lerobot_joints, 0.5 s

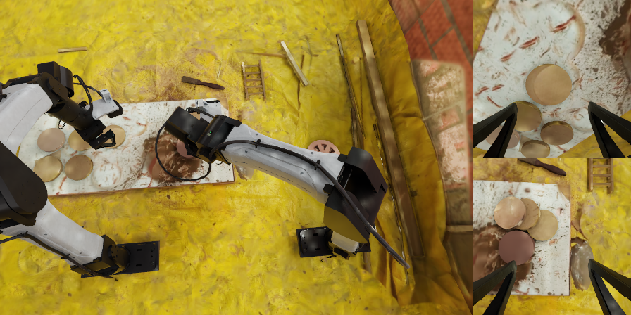R joints 55 115 93 -50 23 49, 313 24 115, 48 1 -88, 5 -100 1, 98. L joints 11 114 85 -59 3 61, 376 371 63, 5 -4 -100, -78 -63 -1, 97. Camera 59 -8 719, 30 -5 -95, -8 -100 2
{"right_j1.pos": 55.2, "right_j2.pos": 115.3, "right_j3.pos": 92.9, "right_j4.pos": -49.8, "right_j5.pos": 23.0, "right_j6.pos": 48.5, "right_grip.pos": 100, "left_j1.pos": 10.6, "left_j2.pos": 114.2, "left_j3.pos": 85.1, "left_j4.pos": -58.6, "left_j5.pos": 2.9, "left_j6.pos": 61.4, "left_grip.pos": 99}

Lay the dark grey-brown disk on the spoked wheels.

{"right_j1.pos": 60.1, "right_j2.pos": 135.8, "right_j3.pos": 112.8, "right_j4.pos": -50.1, "right_j5.pos": 27.5, "right_j6.pos": 55.5, "right_grip.pos": 100, "left_j1.pos": 15.3, "left_j2.pos": 94.2, "left_j3.pos": 67.1, "left_j4.pos": -50.2, "left_j5.pos": 7.8, "left_j6.pos": 28.9, "left_grip.pos": 100}
